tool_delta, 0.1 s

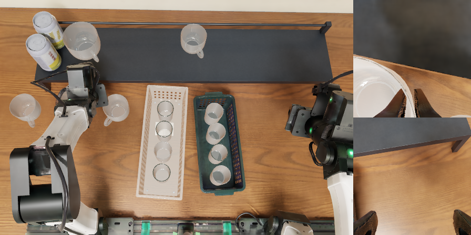R 348 709 248, 10 78 62, 99 0 -15, 70. L -240 864 364, -11 83 55, 98 0 19, 10. Camera 928, 3 95 31, 100 -3 0

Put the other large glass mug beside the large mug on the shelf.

R500500500500500500499 L504501491500500501490
